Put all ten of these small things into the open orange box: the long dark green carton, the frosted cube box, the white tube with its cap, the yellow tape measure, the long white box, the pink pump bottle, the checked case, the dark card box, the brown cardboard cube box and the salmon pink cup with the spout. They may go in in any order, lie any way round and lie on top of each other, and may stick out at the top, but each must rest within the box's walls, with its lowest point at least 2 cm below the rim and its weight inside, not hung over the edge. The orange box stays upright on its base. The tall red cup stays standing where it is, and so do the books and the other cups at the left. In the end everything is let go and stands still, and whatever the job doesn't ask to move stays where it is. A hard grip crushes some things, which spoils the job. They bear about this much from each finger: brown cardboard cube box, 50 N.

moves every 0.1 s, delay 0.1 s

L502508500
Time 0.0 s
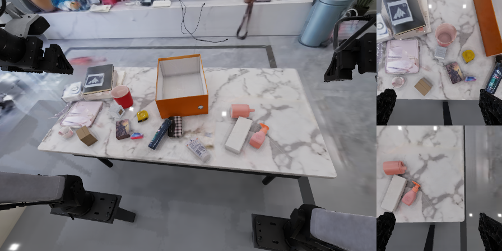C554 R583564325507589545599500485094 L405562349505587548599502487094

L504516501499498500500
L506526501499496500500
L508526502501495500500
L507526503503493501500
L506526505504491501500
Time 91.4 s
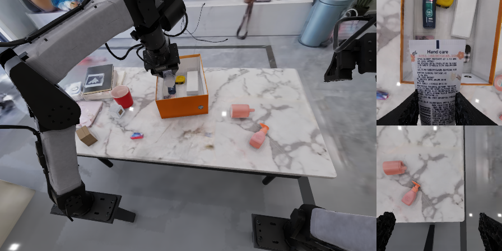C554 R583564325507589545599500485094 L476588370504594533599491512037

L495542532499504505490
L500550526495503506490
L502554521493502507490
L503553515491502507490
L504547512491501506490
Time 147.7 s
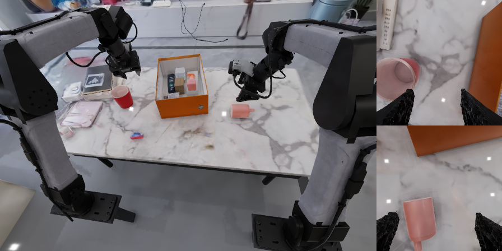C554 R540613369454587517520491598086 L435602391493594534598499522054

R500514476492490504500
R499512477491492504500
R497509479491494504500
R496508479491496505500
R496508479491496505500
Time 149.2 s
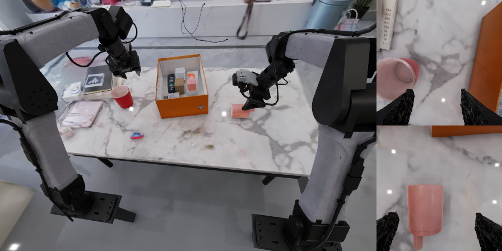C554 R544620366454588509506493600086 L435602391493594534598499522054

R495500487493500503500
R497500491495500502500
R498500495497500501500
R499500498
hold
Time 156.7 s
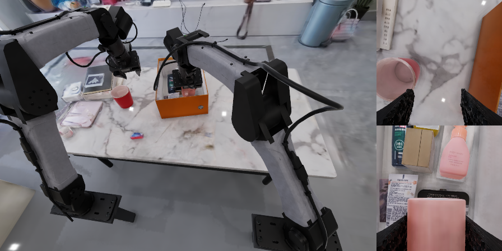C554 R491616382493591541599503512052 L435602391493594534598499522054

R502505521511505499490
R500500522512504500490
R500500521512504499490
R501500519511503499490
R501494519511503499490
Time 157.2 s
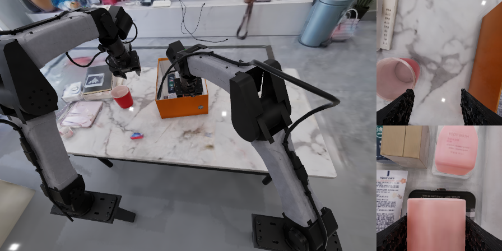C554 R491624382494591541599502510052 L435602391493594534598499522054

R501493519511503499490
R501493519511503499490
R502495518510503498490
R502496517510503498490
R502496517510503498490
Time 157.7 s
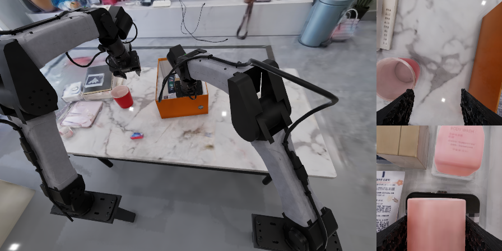C554 R491627383493590542599503510052 L435602391493594534598499522054

R503496516510503498490
R503495515509503497490
R504495513508503497490
R504495513507503497490
R504495513507503498490
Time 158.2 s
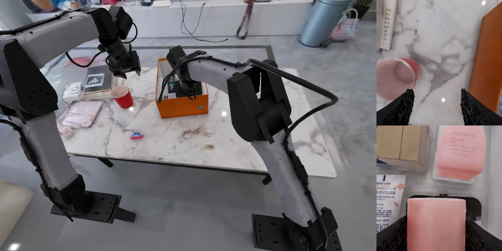C554 R490627384493589544599503510052 L435602391493594534598499522054

R504495513507503497490
R504495512507503498490
R504495510506502498490
R502495507504502499490
R501494504
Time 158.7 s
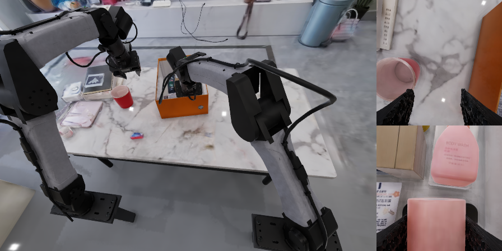C554 R491627386495587548600501508052 L435602391493594534598499522054

R500495502
R499495501
R498496501
R498496501
R498496501
R498496501
R498496501
R498496501
R498496501
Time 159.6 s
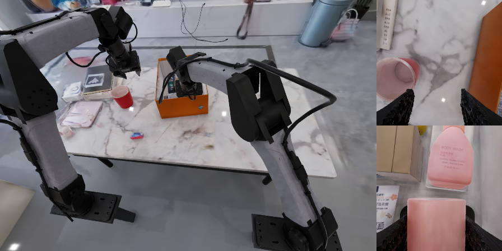C554 R492627387497587550600500507052 L435602391493594534598499522054

R499498500
hold
hold
hold
R500501499499499500515
R500501498499499500514
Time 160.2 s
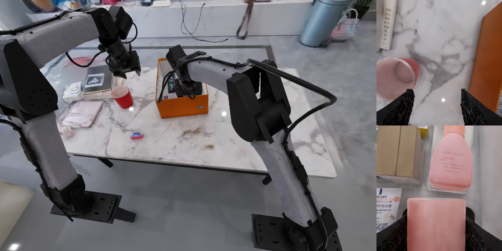C554 R491626387496586550600500507052 L435602391493594534598499522054

R500501498499499500513
hold
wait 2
R500492498
R500484498
R501473497
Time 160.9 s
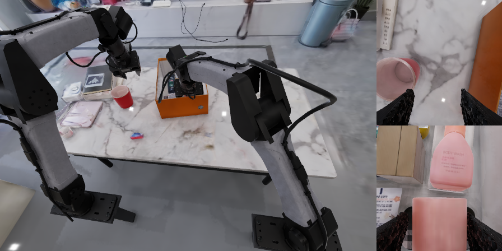C554 R491626387496586550600500507065 L435602391493594534598499522054

R501465496
R503462493499500499500
R504459491499501499500
R505457490501502500500
R505456490502503501500
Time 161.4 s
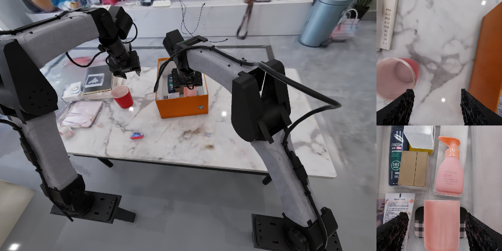C554 R490613388494585552600502507065 L435602391493594534598499522054

R508454488504504502500
R510444490507505504500
R516437490507506504500
R522438489506507503500
R532452487501507499500
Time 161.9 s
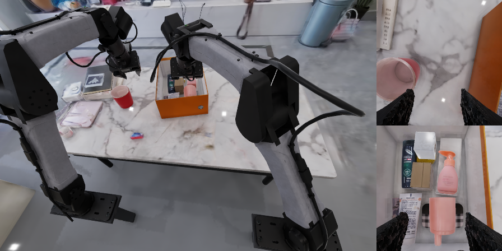C554 R491601386492583555600506505065 L435602391493594534598499522054

R540461488497507497500
R547472488495507496500
R550480489494508495500
R544489488494506495500
R535493488495504496500
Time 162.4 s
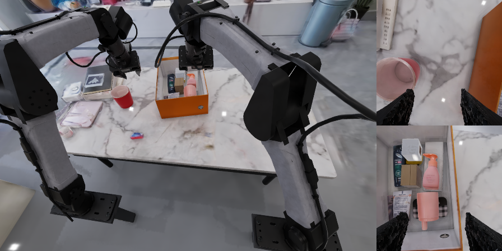C554 R501593384497585552600504499065 L435602391493594534598499522054

R528492489497503497500
R525492490497502498500
R523491492
R519490493
R517491493
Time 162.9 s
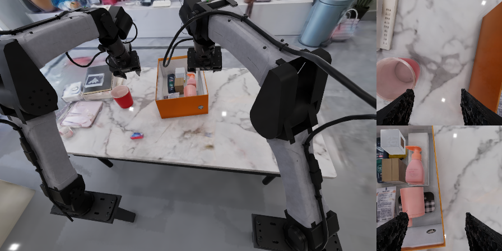C554 R508595382502588547600501495065 L435602391493594534598499522054

R514490496
R514490497501500500500
R514489501
R512488502503501501500
R511487501503501501500
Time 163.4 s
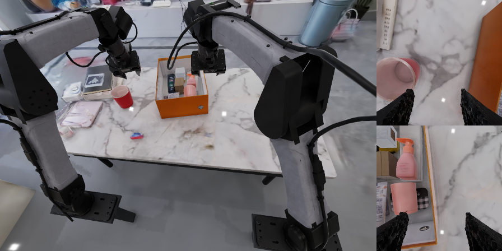C554 R511598381503590544600499495065 L435602391493594534598499522054

R508485500504500501500
R507484500504500501500
R508484500503500501500
R507483501504500501500
R506484500503500501500
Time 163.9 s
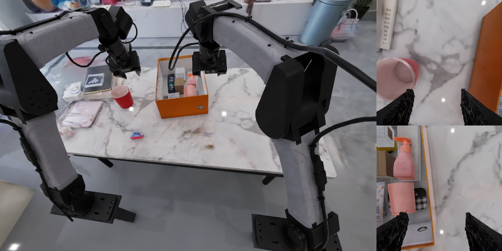C554 R512598381503590544600499495065 L435602391493594534598499522054

R504489500
R502496500
R500503500
R500504500
R500504500
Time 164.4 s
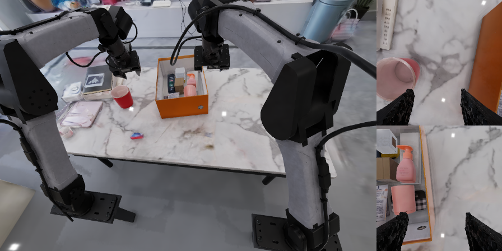C554 R514593381502588547600500495065 L435602391493594534598499522054

R500504500
R500504500
R500504500
R500504500
R500504500
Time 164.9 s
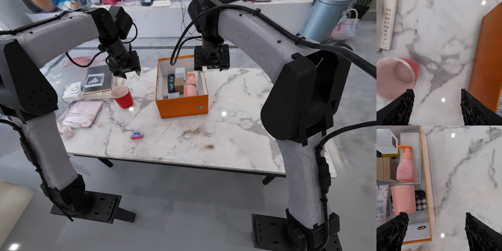C554 R514593381502588547600500495065 L435602391493594534598499522054

R500504500
R500504500
R500503500
R500503500
R500503500
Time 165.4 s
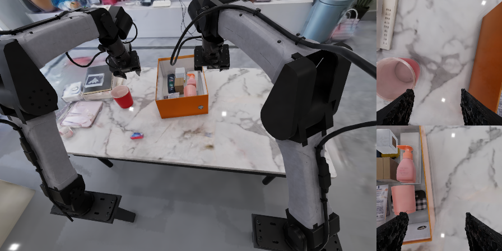C554 R514593381502588547600500495065 L435602391493594534598499522054

R500503500
R500503500
R500503500
R500503500
R500503500
R500503500
done
